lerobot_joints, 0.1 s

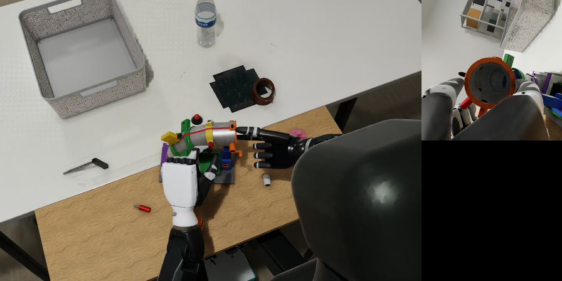R joints -42 -47 49 -24 122 8 -45, 455 -74 174, 68 74 2, 22 -18 -96, 61, tips -19 32 218, -12 106 212, -21 60 145, -42 70 137, -64 81 133. L joints -16 12 -32 -11 42 2 27, 413 6 220, 36 -92 16, 64 37 68, 19, tips 24 98 184, 18 139 182, 26 99 132, 45 106 120, 66 117 112. Camera -4 184 1107, 44 -18 -88, -38 -93 0
{"right_j1.pos": -41.7, "right_j2.pos": -46.9, "right_j3.pos": 48.7, "right_j4.pos": -23.6, "right_j5.pos": 121.6, "right_j6.pos": 7.5, "right_j7.pos": -44.8, "right_grip.pos": 59, "right_thumb_x.pos": -18.8, "right_thumb_y.pos": 31.9, "right_thumb_z.pos": 218.1, "right_index_x.pos": -12.5, "right_index_y.pos": 106.2, "right_index_z.pos": 212.4, "right_middle_x.pos": -21.0, "right_middle_y.pos": 59.8, "right_middle_z.pos": 145.1, "right_ring_x.pos": -41.8, "right_ring_y.pos": 69.9, "right_ring_z.pos": 136.5, "right_little_x.pos": -63.9, "right_little_y.pos": 80.8, "right_little_z.pos": 133.4, "left_j1.pos": -16.0, "left_j2.pos": 12.4, "left_j3.pos": -32.1, "left_j4.pos": -11.3, "left_j5.pos": 41.8, "left_j6.pos": 1.6, "left_j7.pos": 27.4, "left_grip.pos": 18, "left_thumb_x.pos": 24.3, "left_thumb_y.pos": 97.8, "left_thumb_z.pos": 183.6, "left_index_x.pos": 17.7, "left_index_y.pos": 138.7, "left_index_z.pos": 181.6, "left_middle_x.pos": 26.1, "left_middle_y.pos": 98.6, "left_middle_z.pos": 132.1, "left_ring_x.pos": 45.3, "left_ring_y.pos": 106.1, "left_ring_z.pos": 119.6, "left_little_x.pos": 66.2, "left_little_y.pos": 116.6, "left_little_z.pos": 111.9}

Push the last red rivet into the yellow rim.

{"right_j1.pos": -41.7, "right_j2.pos": -46.9, "right_j3.pos": 48.7, "right_j4.pos": -23.6, "right_j5.pos": 121.6, "right_j6.pos": 7.5, "right_j7.pos": -44.8, "right_grip.pos": 16, "right_thumb_x.pos": -18.8, "right_thumb_y.pos": 31.9, "right_thumb_z.pos": 218.1, "right_index_x.pos": -12.6, "right_index_y.pos": 105.7, "right_index_z.pos": 212.4, "right_middle_x.pos": -21.0, "right_middle_y.pos": 59.8, "right_middle_z.pos": 145.1, "right_ring_x.pos": -41.8, "right_ring_y.pos": 69.9, "right_ring_z.pos": 136.5, "right_little_x.pos": -63.9, "right_little_y.pos": 80.8, "right_little_z.pos": 133.4, "left_j1.pos": -17.6, "left_j2.pos": 20.5, "left_j3.pos": -32.0, "left_j4.pos": -12.7, "left_j5.pos": 40.3, "left_j6.pos": -0.8, "left_j7.pos": 21.6, "left_grip.pos": 27, "left_thumb_x.pos": 24.4, "left_thumb_y.pos": 98.5, "left_thumb_z.pos": 183.4, "left_index_x.pos": 17.7, "left_index_y.pos": 138.7, "left_index_z.pos": 181.6, "left_middle_x.pos": 26.1, "left_middle_y.pos": 98.6, "left_middle_z.pos": 132.1, "left_ring_x.pos": 45.3, "left_ring_y.pos": 106.1, "left_ring_z.pos": 119.6, "left_little_x.pos": 66.2, "left_little_y.pos": 116.6, "left_little_z.pos": 111.9}
